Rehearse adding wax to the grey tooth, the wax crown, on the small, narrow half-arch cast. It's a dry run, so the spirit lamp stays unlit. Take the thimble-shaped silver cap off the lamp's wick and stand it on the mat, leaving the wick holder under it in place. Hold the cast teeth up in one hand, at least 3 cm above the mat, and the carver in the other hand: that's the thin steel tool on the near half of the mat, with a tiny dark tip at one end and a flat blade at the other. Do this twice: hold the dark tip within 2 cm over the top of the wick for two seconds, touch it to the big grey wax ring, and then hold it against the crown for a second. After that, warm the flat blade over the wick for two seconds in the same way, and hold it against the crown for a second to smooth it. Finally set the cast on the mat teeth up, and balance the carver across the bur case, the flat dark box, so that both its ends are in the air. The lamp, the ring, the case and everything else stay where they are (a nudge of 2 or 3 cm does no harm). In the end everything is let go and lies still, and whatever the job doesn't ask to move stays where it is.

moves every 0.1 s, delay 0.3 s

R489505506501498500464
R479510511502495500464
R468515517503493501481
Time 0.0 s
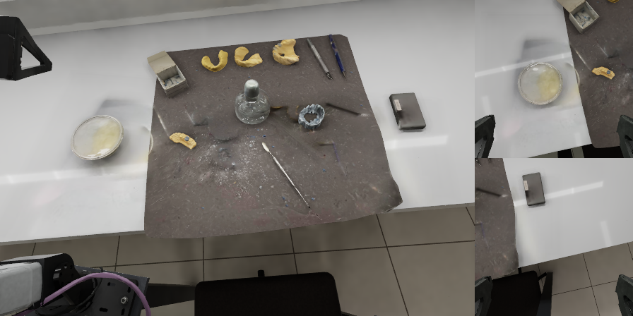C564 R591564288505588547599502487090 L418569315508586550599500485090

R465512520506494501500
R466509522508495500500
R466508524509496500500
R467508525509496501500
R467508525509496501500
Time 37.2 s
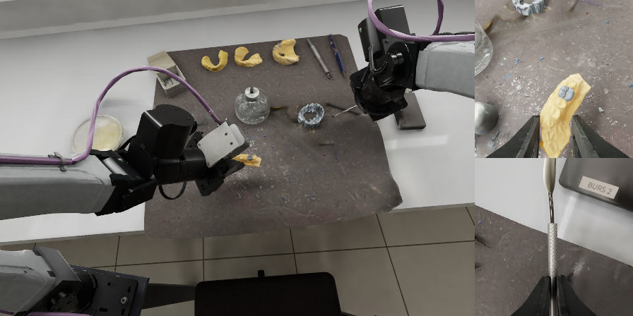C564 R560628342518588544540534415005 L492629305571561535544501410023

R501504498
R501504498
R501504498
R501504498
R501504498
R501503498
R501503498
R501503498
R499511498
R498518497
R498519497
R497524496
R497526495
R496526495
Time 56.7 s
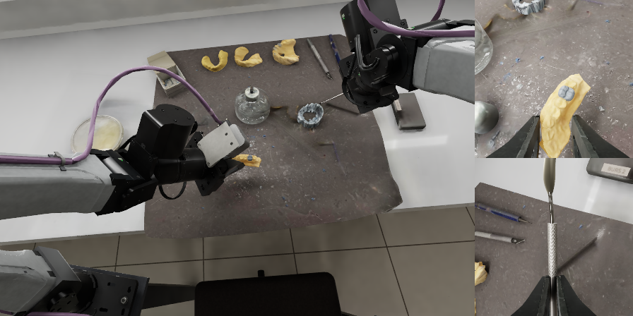C564 R552615340521583552538543418005 L492629305571561535544501410023

R505550501495496499496
R501549495494496499496
R499546493494497499496
R499540494495497500496
R499538495496498500496
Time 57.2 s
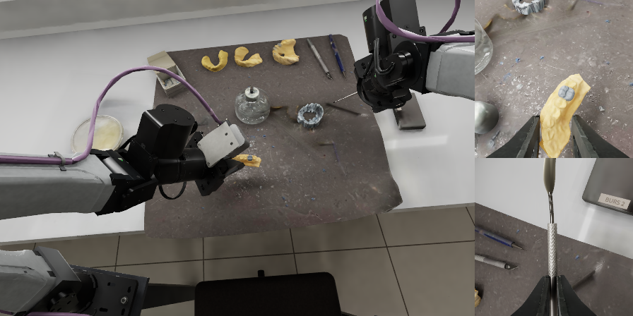C564 R559621344521581554537544418005 L492629305571561535544501410023

R496536493495498499496
R493533492494498499496
R492528493494498499496
R493525493494498499496
R492523494495499499496
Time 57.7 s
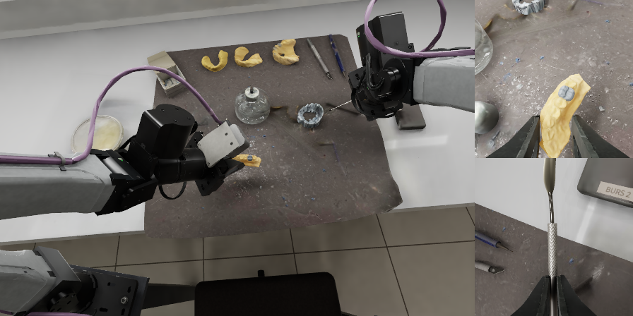C564 R559627344521581554538544419005 L492629305571561535544501410023

R491522496495499499496
R491521497496499499496
R491520498496500499496
R494519496495500499496
R496519496495500499496
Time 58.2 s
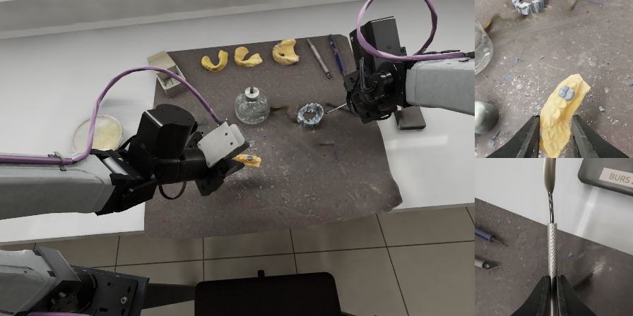C564 R557629344520582554539544419005 L492629305571561535544501410023

R499520494495500498496
R500521492495500498496
R500522492494500498496
R500522492494500498496
R500519493495500498496
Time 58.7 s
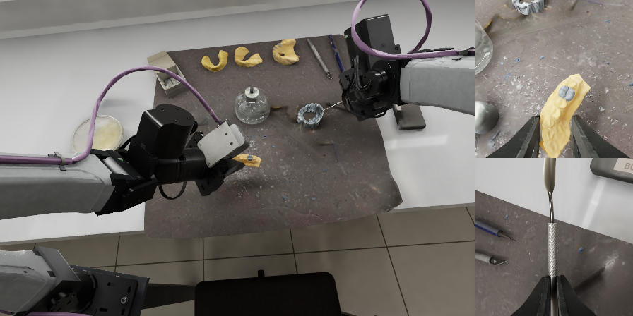C564 R555628346519582555539545420005 L492629305571561535544501410023

R500518492495500498496
R501517491495500498496
R501516491495499498496
R501515491495499498496
R501514491495499498496
